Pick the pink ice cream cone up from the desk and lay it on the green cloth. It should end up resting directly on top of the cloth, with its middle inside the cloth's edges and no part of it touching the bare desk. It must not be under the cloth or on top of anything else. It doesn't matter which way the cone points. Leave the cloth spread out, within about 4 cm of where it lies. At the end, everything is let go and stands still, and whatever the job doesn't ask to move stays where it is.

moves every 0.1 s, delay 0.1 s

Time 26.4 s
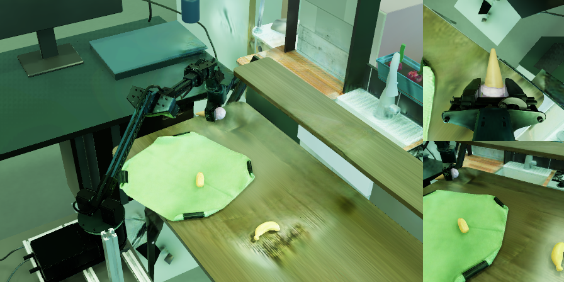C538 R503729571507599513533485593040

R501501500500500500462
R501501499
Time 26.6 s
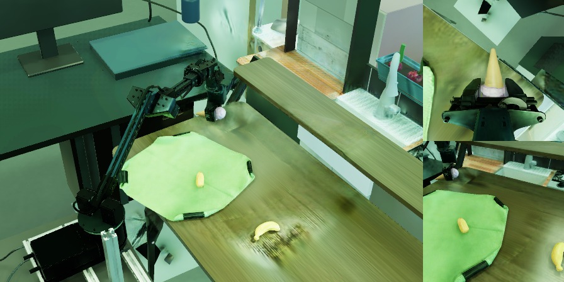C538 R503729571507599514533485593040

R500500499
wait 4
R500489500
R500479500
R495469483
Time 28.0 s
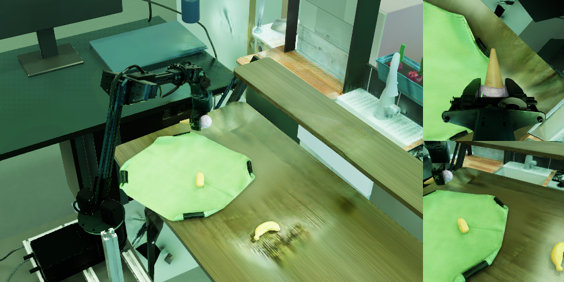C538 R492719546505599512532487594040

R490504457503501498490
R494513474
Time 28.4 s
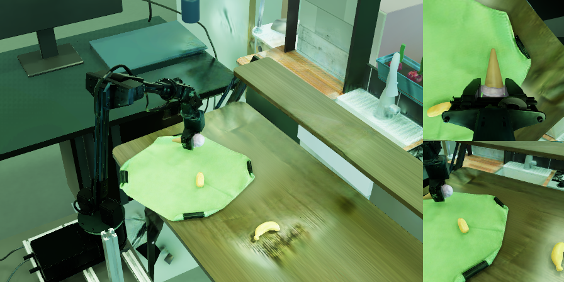C538 R489722533507599514532484593040

R500514496
R501508498
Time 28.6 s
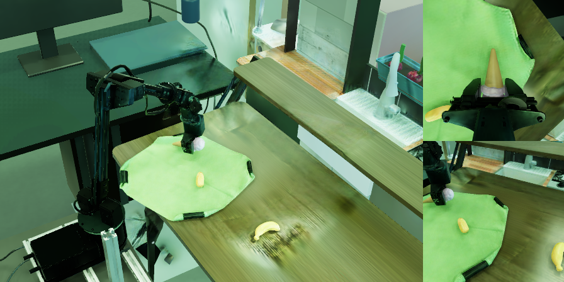C538 R489725532508598516532482593040

R500505498
R501502499
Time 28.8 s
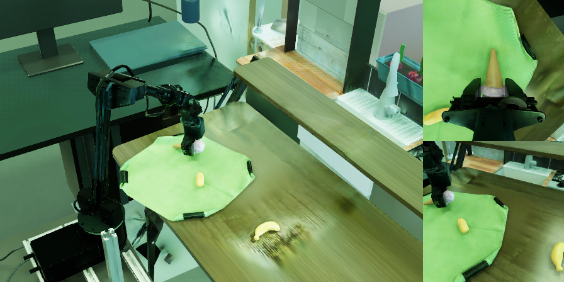C538 R489727532508598516532482593040

hold
hold
hold
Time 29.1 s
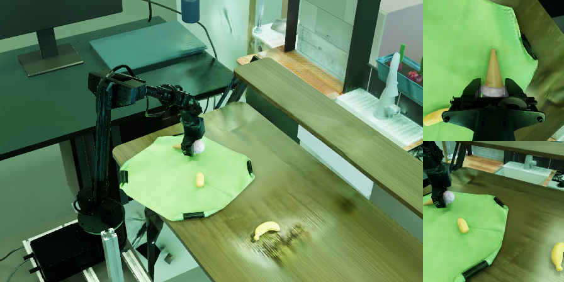C538 R489727532508598516532483593040

hold
hold
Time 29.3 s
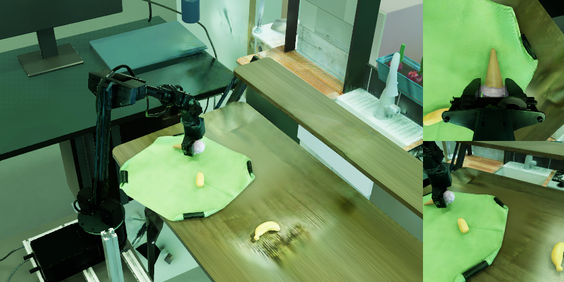C538 R489727532508598516532482593040

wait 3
R500502500
R500504499
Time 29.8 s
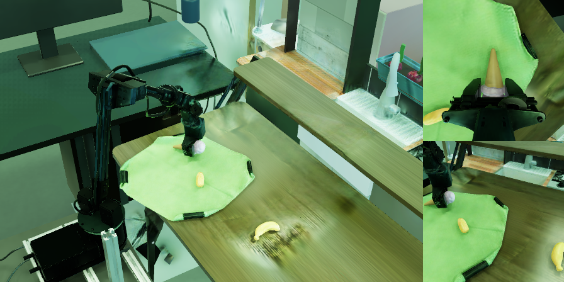C538 R489727532508598516532482593040

R499504499499500500518
R499502500500500501518
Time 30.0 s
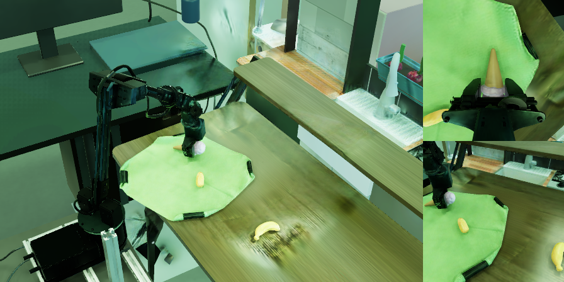C538 R489728531508598516532482593040

R500500500500500500516
hold
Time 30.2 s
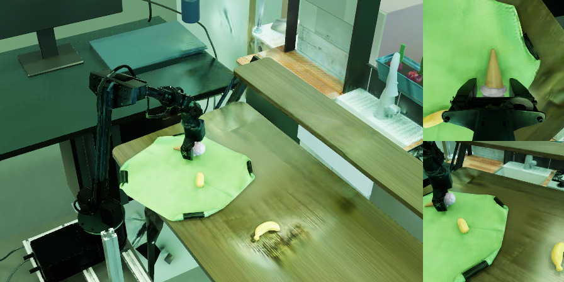C538 R489728531507598516532482593054

hold
hold
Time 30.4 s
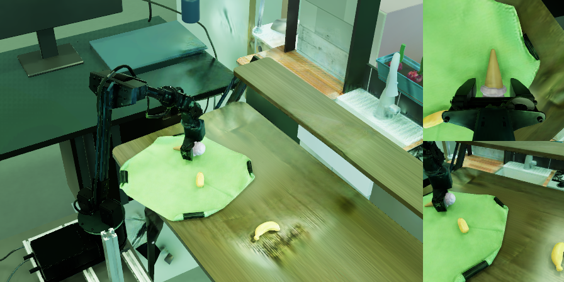C538 R489728531507598516532482593056

hold
R499489499
R498479497
R497463495
R497449494
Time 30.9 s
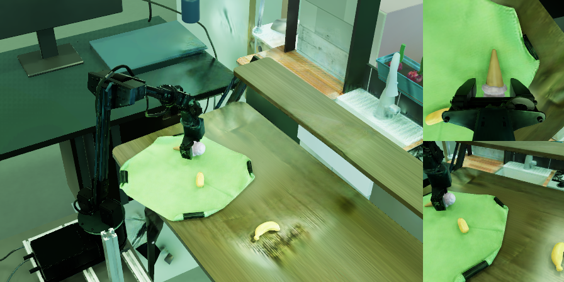C538 R488725530506599515532484593056

R499454496
R501464498502500498500
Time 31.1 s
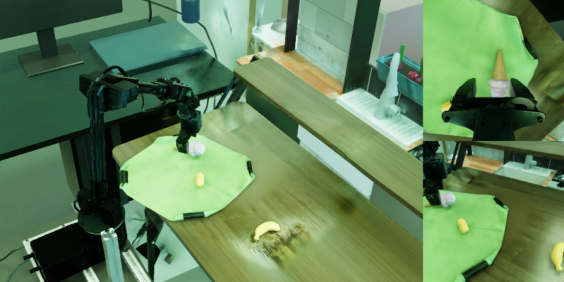C538 R486720528504599513532487594056

R501479498
R501489499
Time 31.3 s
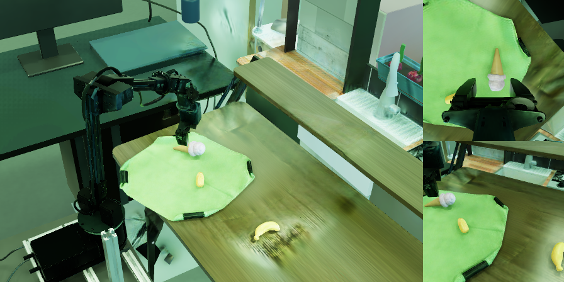C538 R486714528505599514532485594056

R501494500
R500495500
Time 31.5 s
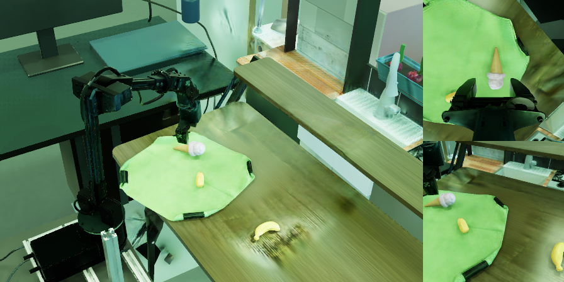C538 R486712528506599515532484594056

R500495499
R501495500
R500496500
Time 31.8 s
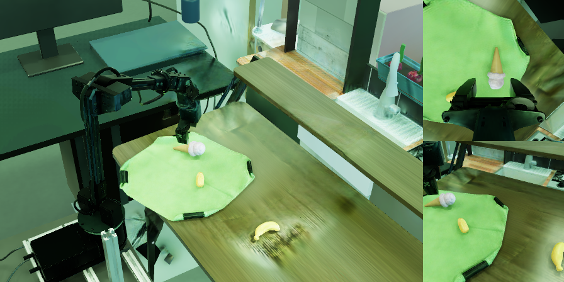C538 R486712528506599515531484594056

R501497500
hold
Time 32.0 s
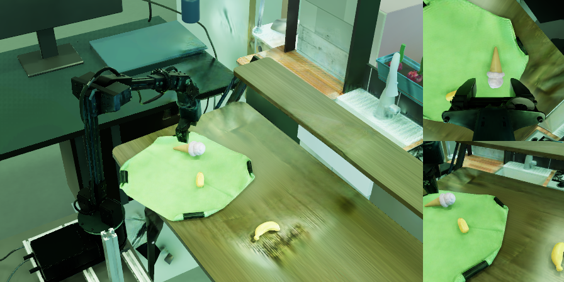C538 R487711528506599515531484594056

hold
hold
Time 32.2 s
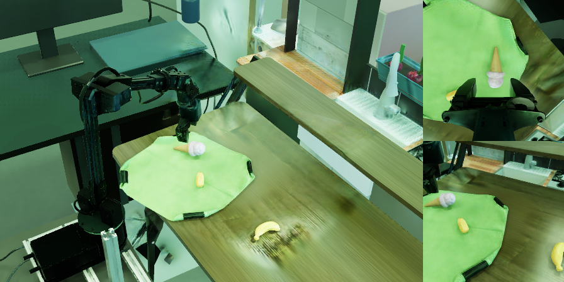C538 R487711528506599515531484594056

hold
hold
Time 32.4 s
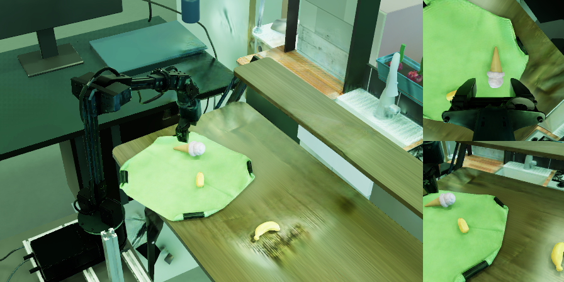C538 R487711528506599515531484594056

hold
hold
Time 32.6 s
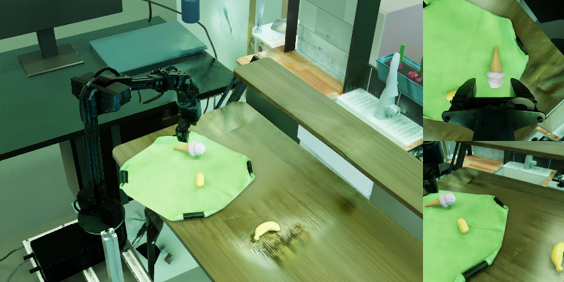C538 R487711528506599515531484594056

hold
hold
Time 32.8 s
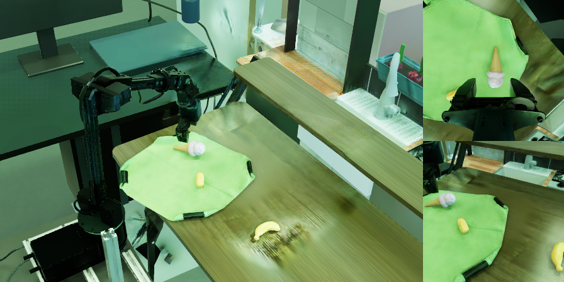C538 R487711528506599515531484594056

hold
hold
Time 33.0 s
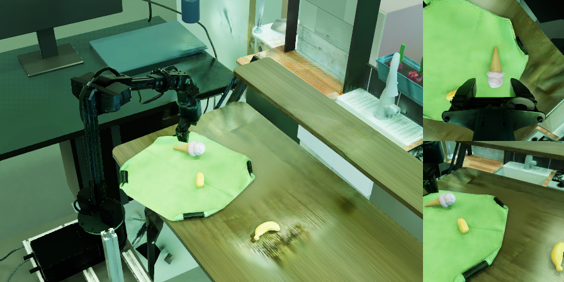C538 R487711528506599515531484594056

hold
hold
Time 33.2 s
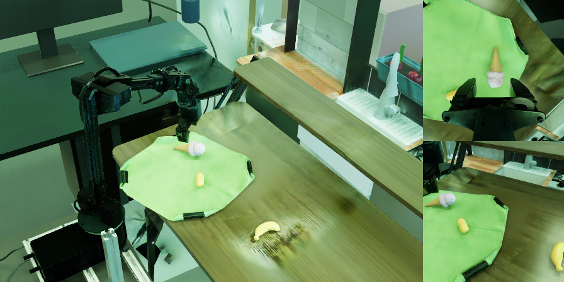C538 R487711528506599515531484594056

done
